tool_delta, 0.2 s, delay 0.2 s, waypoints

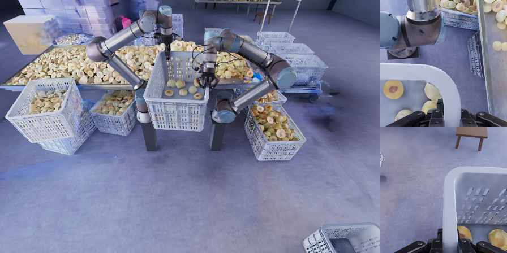R 114 585 888, -3 88 -46, -100 -1 5, 15. L -143 558 1301, -1 100 9, 6 -9 99, 15. Camera 1380, 2 69 72, 100 -3 0

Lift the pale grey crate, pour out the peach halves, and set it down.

R392498463497465512485 L461624413465497511485
